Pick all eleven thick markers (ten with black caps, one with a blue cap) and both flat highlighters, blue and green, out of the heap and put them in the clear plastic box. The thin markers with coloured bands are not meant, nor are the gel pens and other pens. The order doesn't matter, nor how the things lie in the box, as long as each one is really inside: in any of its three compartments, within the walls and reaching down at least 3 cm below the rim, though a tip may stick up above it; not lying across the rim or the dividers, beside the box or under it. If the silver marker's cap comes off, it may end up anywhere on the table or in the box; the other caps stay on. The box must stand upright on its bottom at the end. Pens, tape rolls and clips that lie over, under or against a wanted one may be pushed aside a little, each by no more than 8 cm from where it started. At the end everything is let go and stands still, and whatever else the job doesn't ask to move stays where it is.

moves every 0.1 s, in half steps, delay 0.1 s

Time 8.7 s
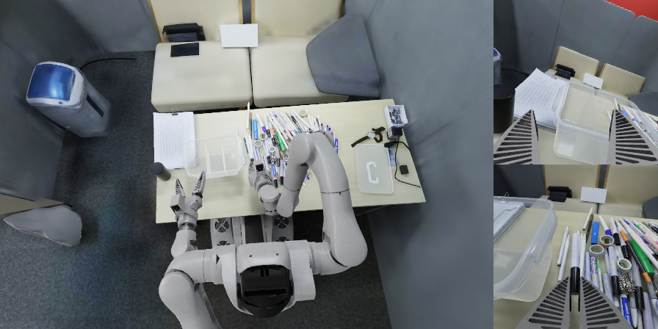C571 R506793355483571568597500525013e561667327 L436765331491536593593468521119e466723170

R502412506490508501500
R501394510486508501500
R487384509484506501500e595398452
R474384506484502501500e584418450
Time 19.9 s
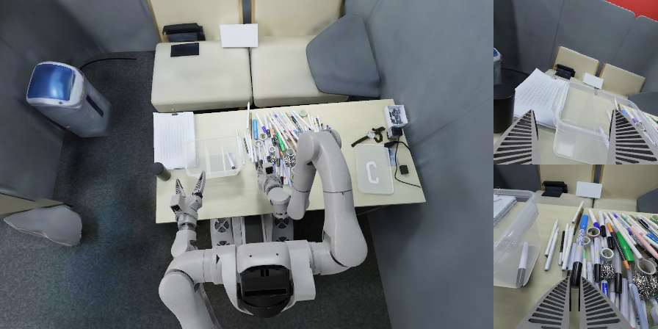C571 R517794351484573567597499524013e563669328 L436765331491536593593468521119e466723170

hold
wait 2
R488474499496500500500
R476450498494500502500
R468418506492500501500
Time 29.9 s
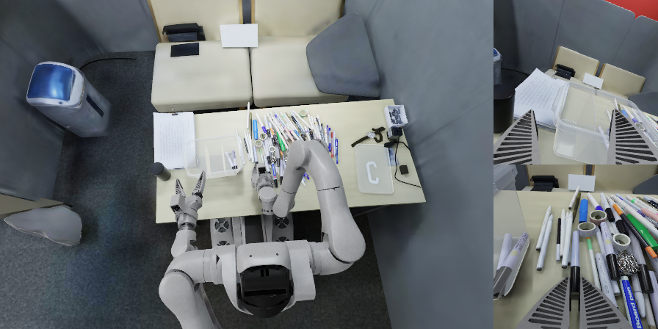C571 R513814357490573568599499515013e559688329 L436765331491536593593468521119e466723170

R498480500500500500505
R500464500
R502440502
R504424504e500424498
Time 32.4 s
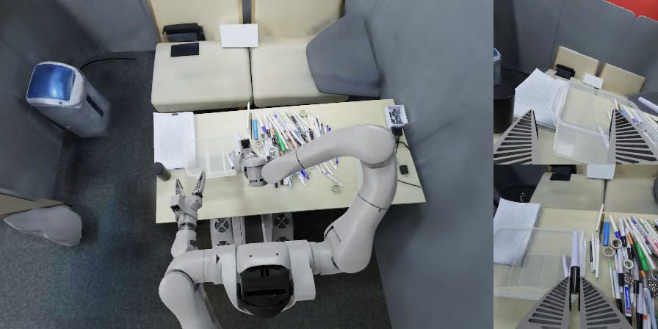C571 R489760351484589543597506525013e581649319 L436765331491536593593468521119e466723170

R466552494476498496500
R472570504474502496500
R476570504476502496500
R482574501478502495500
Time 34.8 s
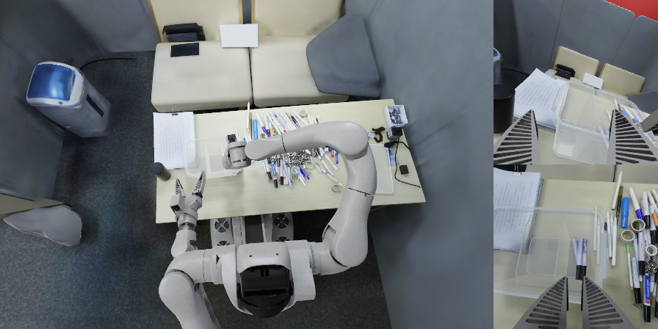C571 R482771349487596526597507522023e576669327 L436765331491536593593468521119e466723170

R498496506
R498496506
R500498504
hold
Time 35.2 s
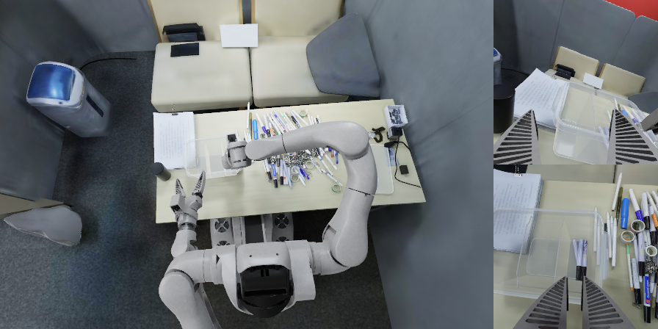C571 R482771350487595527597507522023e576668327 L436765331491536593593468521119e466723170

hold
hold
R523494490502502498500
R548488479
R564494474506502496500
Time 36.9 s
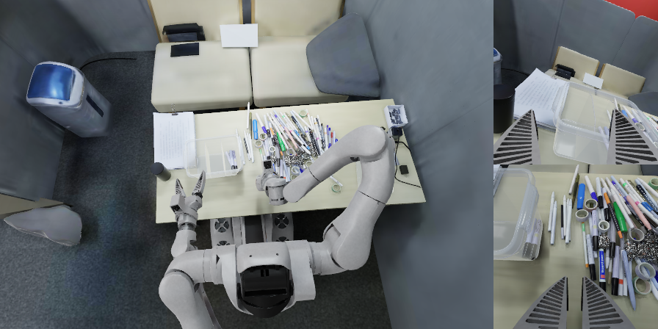C571 R521789334492591541599502515023e591662321 L436765331491536593593468521119e466723170

R549542481508502499500
R546540479506500498500
R528530478
R521524481500500500500e457508513
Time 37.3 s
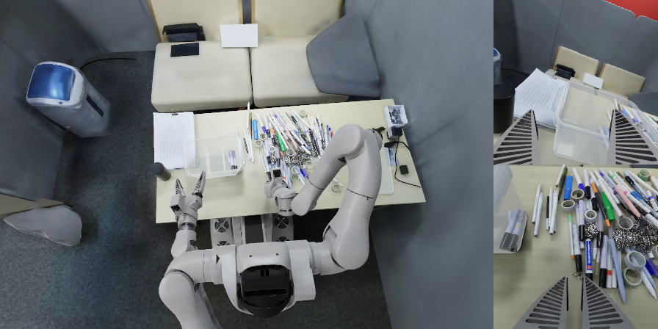C571 R529796332493589545599500514023e584663324 L436765331491536593593468521119e466723170

R523524486502502500500e453512515
R525522488
R519522485502500498500
R515518487e475524510
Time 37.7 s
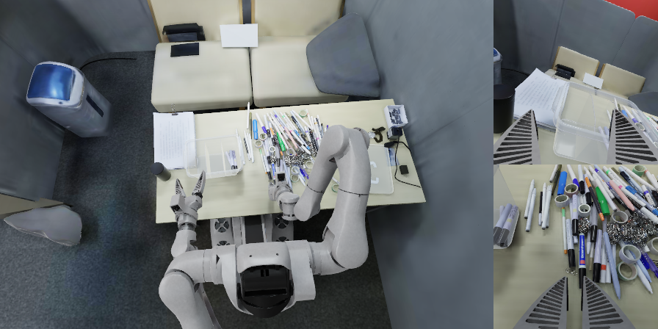C571 R534800330494588548599500513023e579665326 L436765331491536593593468521119e466723170

R513516487
R509512489
R509510491
R509510491500500500500
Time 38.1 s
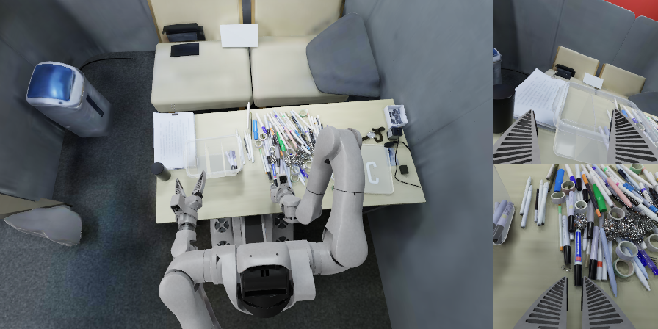C571 R536802329494588548599500513023e576667327 L436765331491536593593468521119e466723170

R509510491e481520507
R507512490
R509510493
R506506494
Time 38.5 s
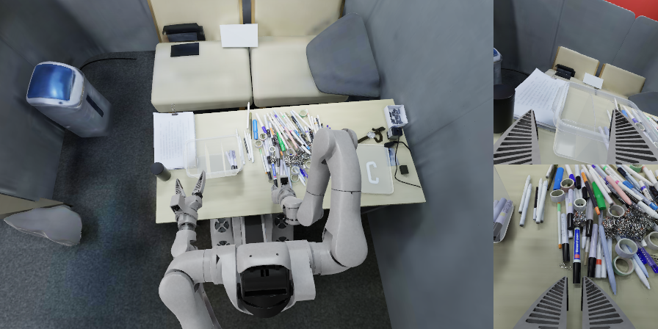C571 R537803328494587548599500513023e574669328 L436765331491536593593468521119e466723170

R502504496
R502502496
R502502496
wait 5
R499516508502502498500e492520503
R497530514e494532506
R493536518
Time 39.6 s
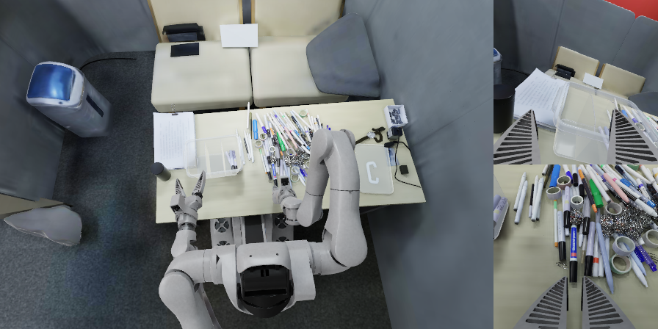C571 R538806329496587549599498511023e574672328 L436765331491536593593468521119e466723170

R491536515
R493532512
R495526510
R498518506
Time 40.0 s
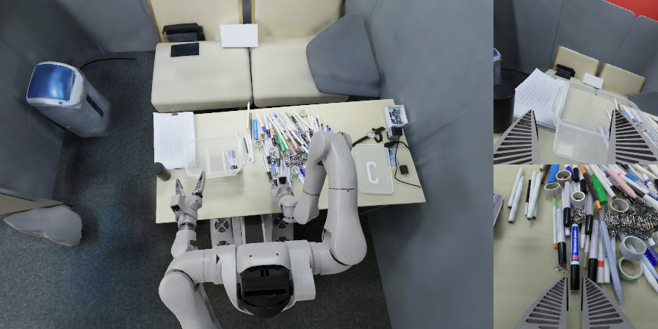C571 R537812332495587549599499512023e574677329 L436765331491536593593468521119e466723170

R500512504
R500508500
R502504500
hold
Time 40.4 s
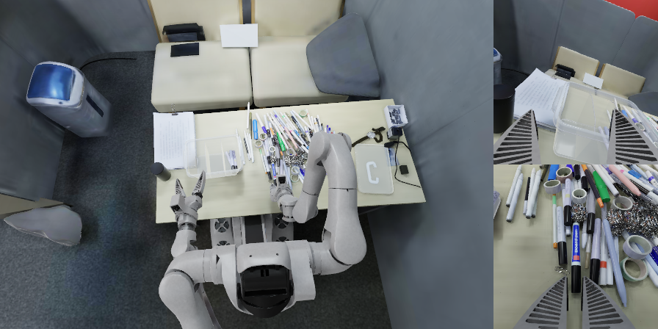C571 R536814333495587549599499512023e574678329 L436765331491536593593468521119e466723170

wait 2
R502502500500500500486
R500500500500500500486
R498500500500500500495
hold
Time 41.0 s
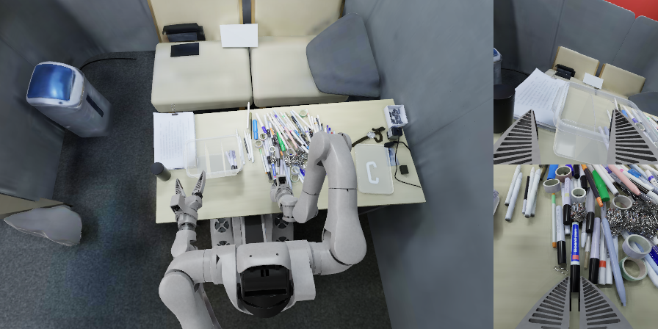C571 R537814333495587549599499512013e574678329 L436765331491536593593468521119e466723170

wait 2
R500482500500500500505
R500464500
R500436502
R500420504
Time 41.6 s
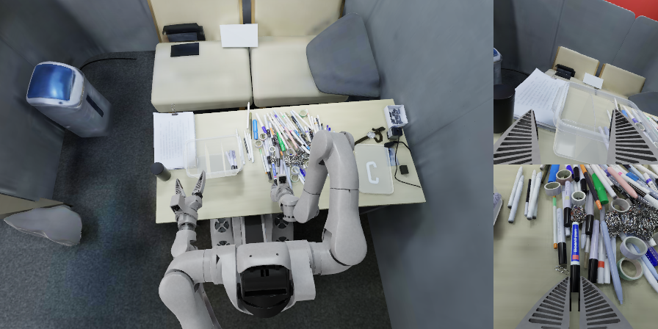C571 R537808332495588548599499512013e576672327 L436765331491536593593468521119e466723170

R499420508
R499424508e540426473
R499454508
R495480508
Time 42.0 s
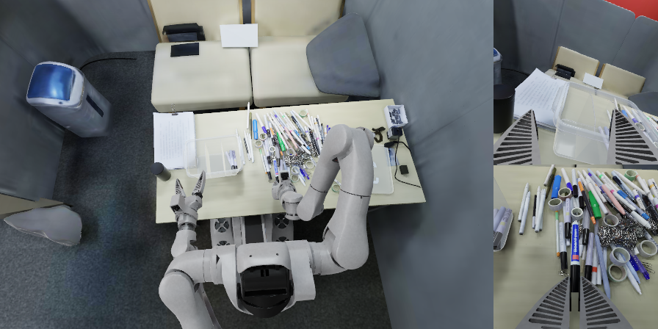C571 R538795332496587548599498511013e581660324 L436765331491536593593468521119e466723170

R494494502
R496496500
R498498500
R496498502
R498498502
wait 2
R481478507498498502500
R465456512496496504500
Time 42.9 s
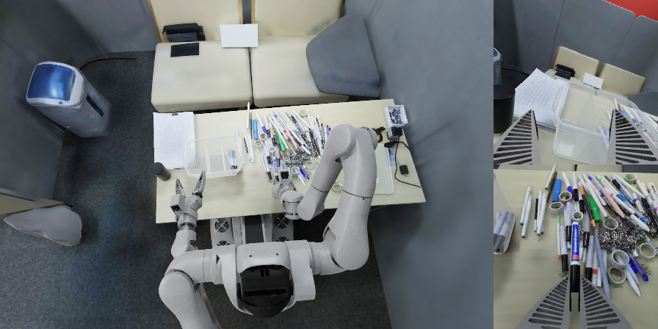C571 R535793332494588548599499513013e585656321 L436765331491536593593468521119e466723170

R450432523494494506500
R438418528493494508500
R429412535495492508500
R430416533495492508500
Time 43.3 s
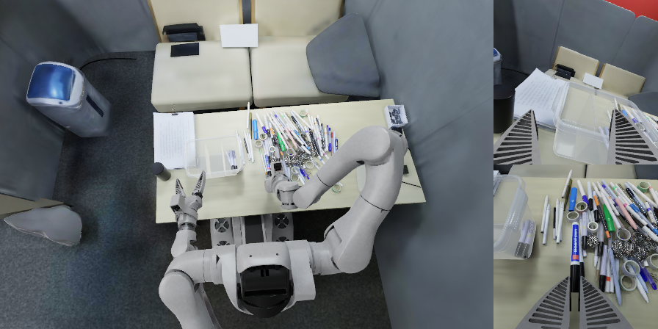C571 R523779336489590543598504518013e594648314 L436765331491536593593468521119e466723170

R424424531492490505500e535504482
R416432530490490503500e518520503
R428458523488492501500
R437476516486492501500
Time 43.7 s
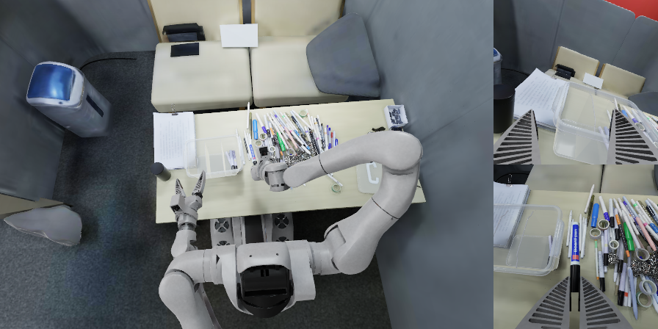C571 R506764343483591537597508525013e597647312 L436765331491536593593468521119e466723170

R439482514486492499500e476532530
R463492508492496499500e488534523
R466514504488500499500
R447518510484498499500
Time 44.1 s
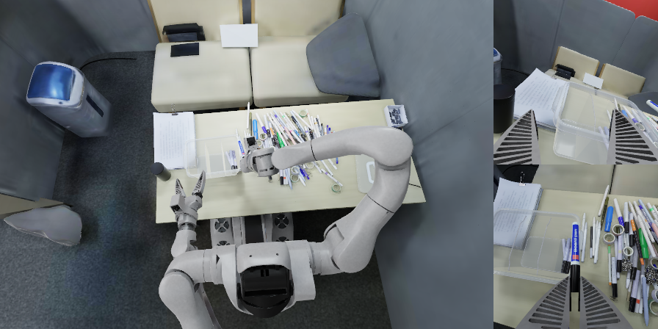C571 R496761346482593531596509528013e591654318 L436765331491536593593468521119e466723170

R437526512480498499500
R450552505480502497500
R460574501480506497500
R466568500482506497500
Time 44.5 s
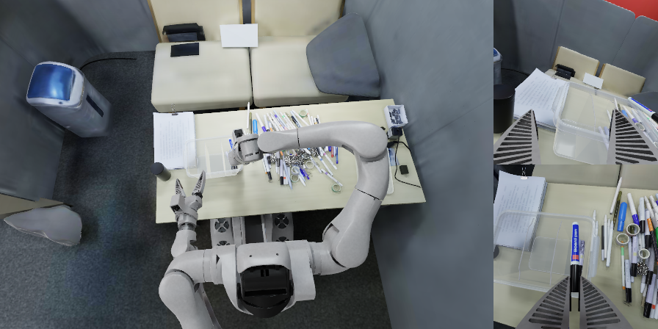C571 R485767350483596522596511526013e583669326 L436765331491536593593468521119e466723170

R474568498482506497500
R480576497482506497500
R488554493488504497500
R493548489488502499500
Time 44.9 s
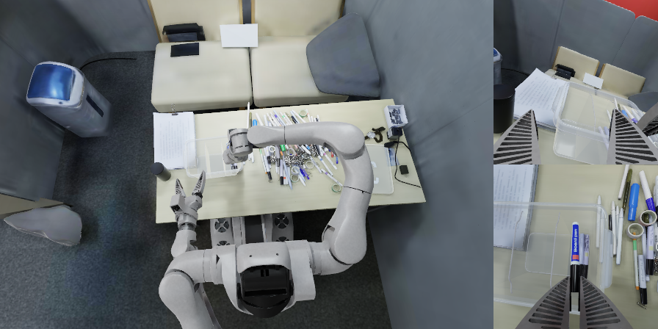C571 R481779351486598514597511521013e576680329 L436765331491536593593468521119e466723170

R495554492488502499500
R493554491488502497500
R497550490488500497500
R499530490492500499514
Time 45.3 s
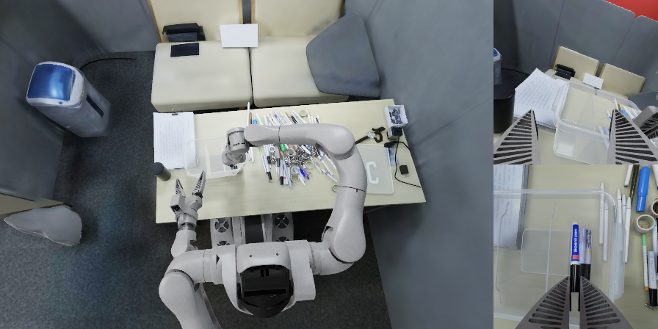C571 R480788352487599507597511519013e573686329 L436765331491536593593468521119e466723170

R501514490496500500511
R501508492498500500507
R500506494
R500506494
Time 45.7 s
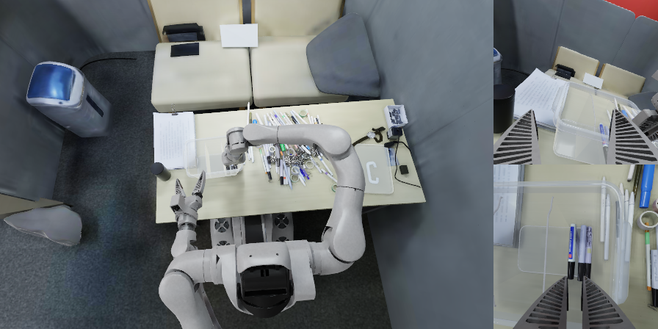C571 R480789351487599507597511519023e572687329 L436765331491536593593468521119e466723170

R500506494
R503470490508500503500
R505432490518500503500
R508404499524500504500
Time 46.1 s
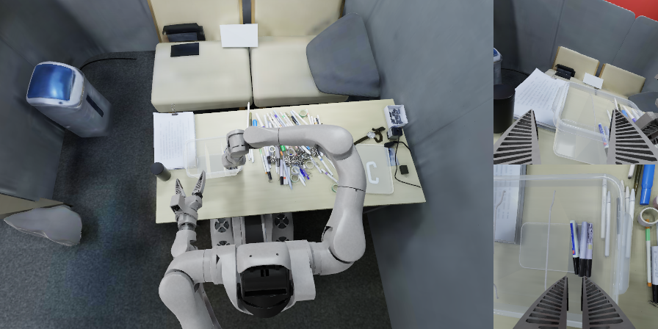C571 R480784348486599510597512520023e574683329 L436765331491536593593468521119e466723170

R508394503528500506500
R506432504518502503500
R503472508508502501500
R501490508
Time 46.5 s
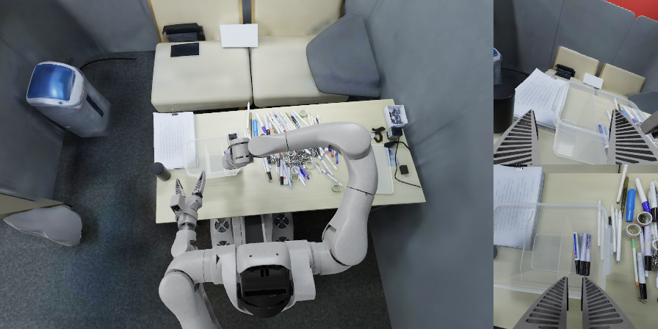C571 R481771348484596522597512521023e579673327 L436765331491536593593468521119e466723170

R504496504
R504498502
R502498502
R502498504
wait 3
R526494494504500498500
R555486486510500499500
R567490485514500499500
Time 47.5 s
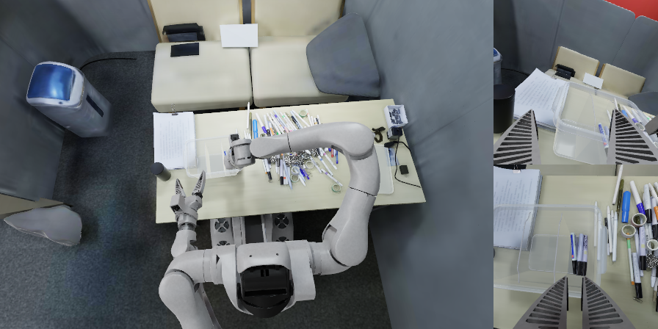C571 R486770346485596525597510521023e583670326 L436765331491536593593468521119e466723170

R567500485514500499500e550458475
R567506483512500499500e544456475
R534494494510500501500
R528510496510500501500
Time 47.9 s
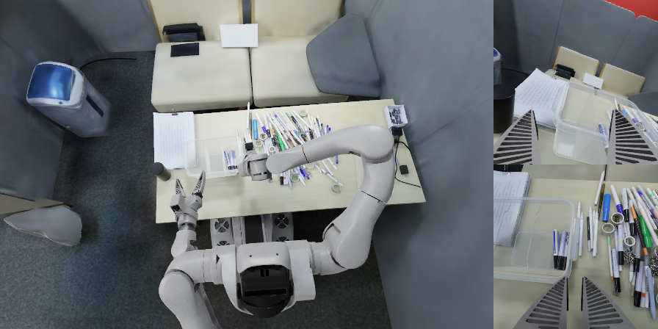C571 R499771343487594532597506521023e592664322 L436765331491536593593468521119e466723170

R543532493512498501500
R551540483510498501500e515478487
R527522488506500500500e497462490
R520520497510498501500
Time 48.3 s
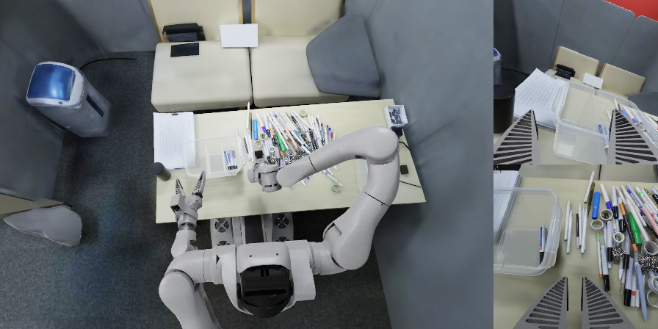C571 R508778341488592538598504522023e595662320 L436765331491536593593468521119e466723170

R532540494512498501500
R539552485510498501500e481496507
R521536485e470482506
R519530489506496500500
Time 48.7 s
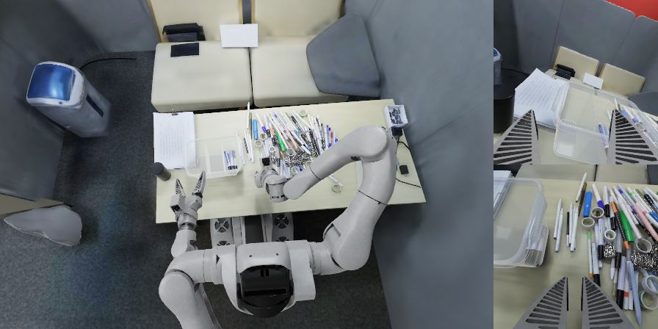C571 R516787340488589544598503522023e592661321 L436765331491536593593468521119e466723170

R535542490510498501500
R537550482510498501500e450516523
R521536481e447506518
R511528485504496500500
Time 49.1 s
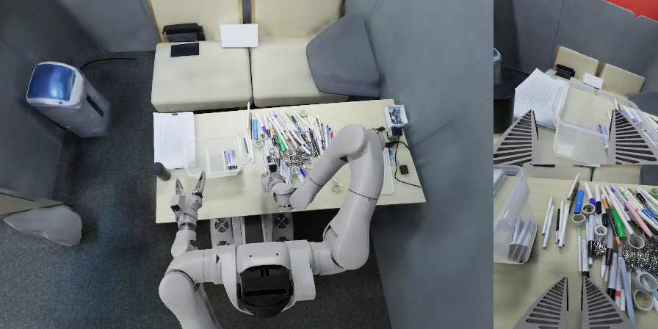C571 R523794340488586550597501522023e585662323 L436765331491536593593468521119e466723170

R519530487504498500500
R517530485504498500500
R513526487e461522513
R509522487e465518510
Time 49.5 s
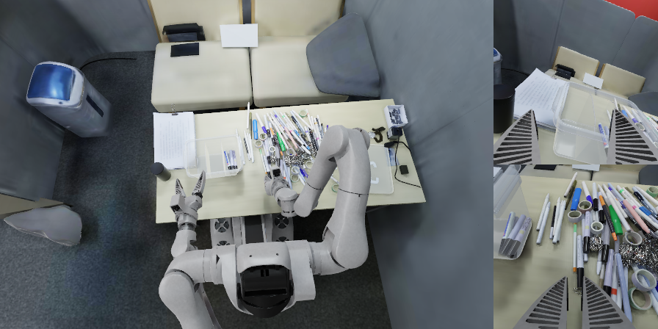C571 R528799339488584553597500523023e579665326 L436765331491536593593468521119e466723170

R505516488502498500500
R505514490
R503514488
R503512490
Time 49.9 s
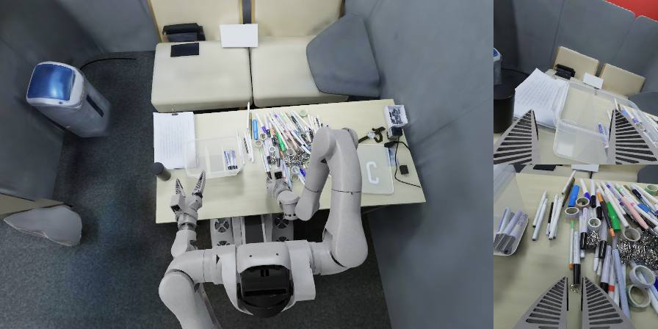C571 R530802338488583554597499523023e574668327 L436765331491536593593468521119e466723170

R501510492500500502500
R500510494
R500510494502498502500
R496506494
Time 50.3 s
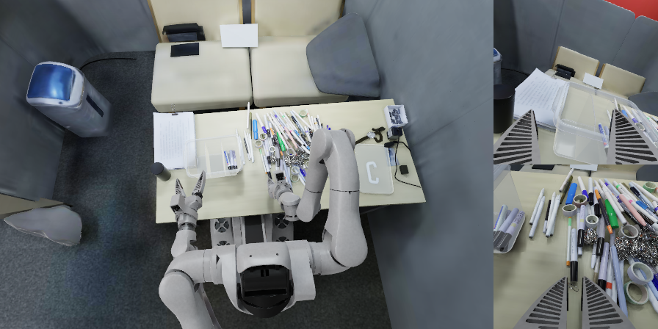C571 R531803338488583555597499523023e573669328 L436765331491536593593468521119e466723170

R494504494
R496502496
R496502496
R496502496
R496502496
R498502498
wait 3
R495516512504500500500
R492530526508500501500
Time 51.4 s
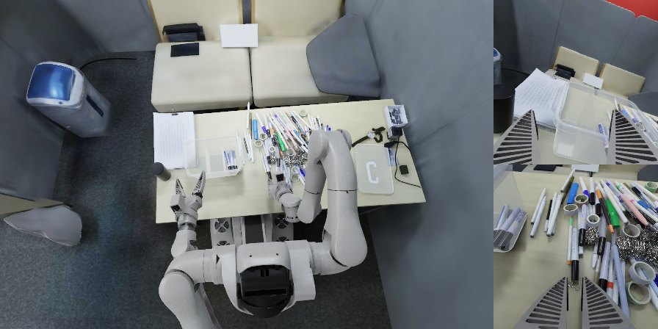C571 R530804338487582556597500523023e571672328 L436765331491536593593468521119e466723170

R494536526
R495536520504500500500
R497530514
R497526508
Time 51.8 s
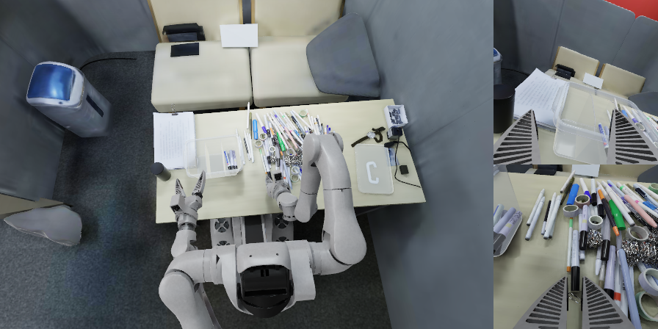C571 R529811343487580559597499523023e569679329 L436765331491536593593468521119e466723170

R500518506
R502514502e516510499
R504506500e516506499
R504504500
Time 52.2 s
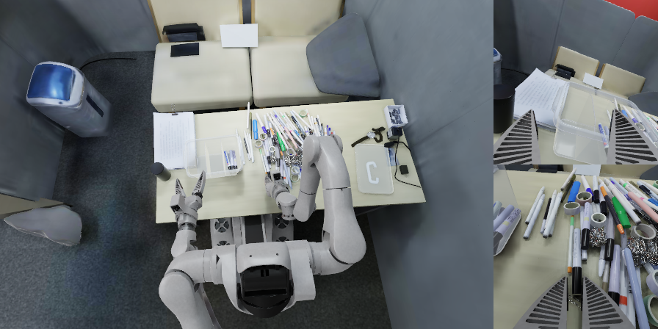C571 R529813344486580559597499523023e569682329 L436765331491536593593468521119e466723170

hold
hold
hold
R502500500500500500486
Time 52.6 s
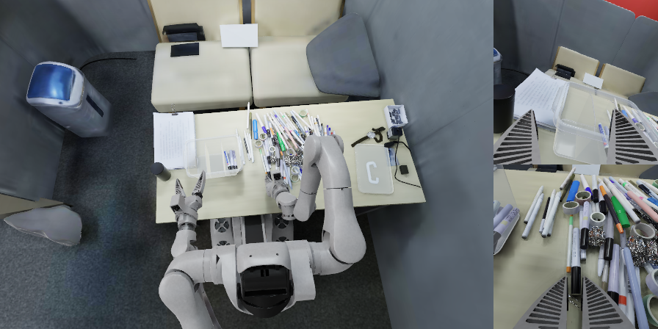C571 R529814344487580559597499523023e570682329 L436765331491536593593468521119e466723170

R502500500500500500486
R500500500500500500495
hold
hold
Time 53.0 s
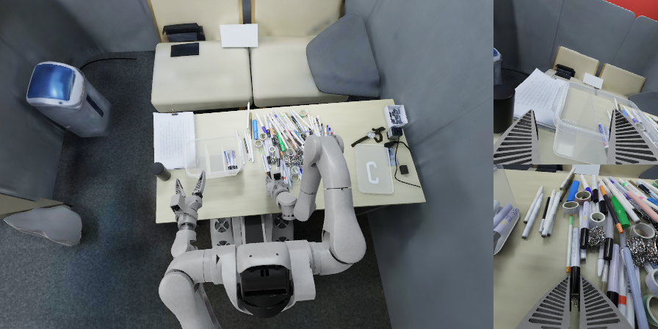C571 R529813344486580559597499523013e570681329 L436765331491536593593468521119e466723170

hold
R497482492500500500505
R491466483
R489438487
R490420493
R494416504
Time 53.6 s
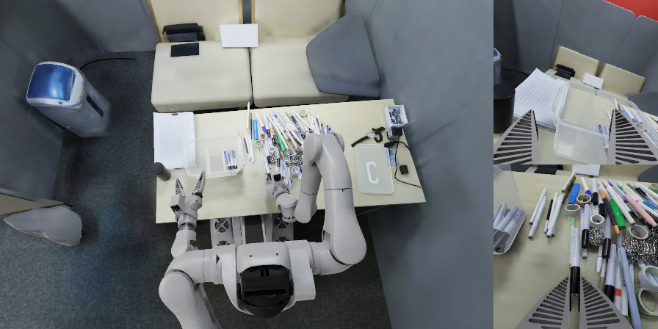C571 R528804340487580558597499523013e570674328 L436765331491536593593468521119e466723170

R497422508
R501452508
R499480508
R500494504
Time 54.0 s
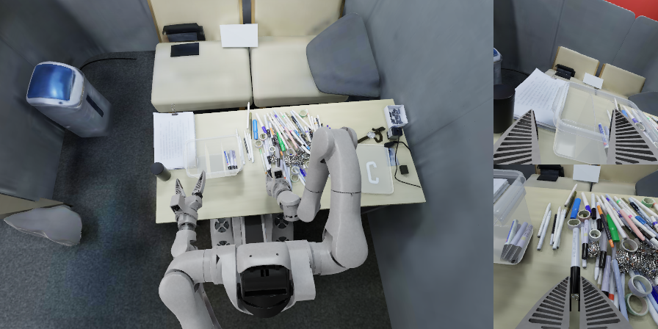C571 R528795341486580559597499523013e573665327 L436765331491536593593468521119e466723170

R498496502
hold
hold
hold
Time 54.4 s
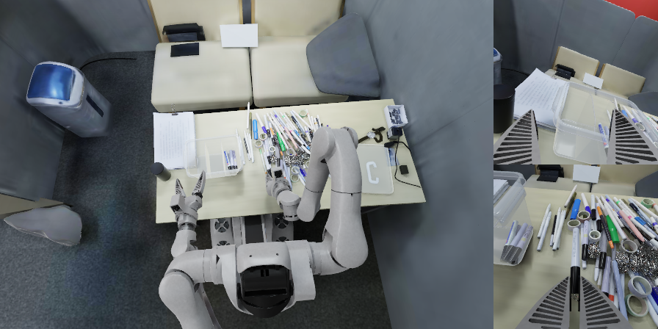C571 R528794341487580559597499523013e575662326 L436765331491536593593468521119e466723170

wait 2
R484476505496500502500
R465452510492500501500
R450422523492500501500
R442406528492500503500
R438398532492500503500e558430448
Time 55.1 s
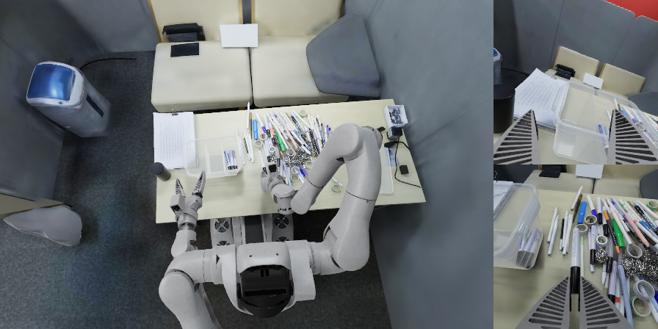C571 R518782342486584552597501524013e584653320 L436765331491536593593468521119e466723170

R436398534492498503500e543446457
R424406529488494501500
R418416524484492501500
R423454519482492499500e487520517
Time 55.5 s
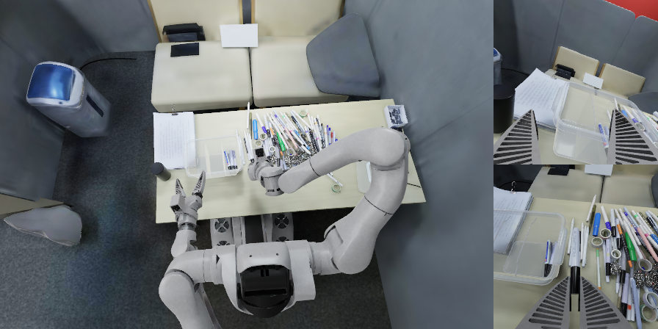C571 R502763346483589543596505528013e589646315 L436765331491536593593468521119e466723170

R431490513480494497500e469546536
R436516504476496496500
R460514499486496497500
R474542502484504497500
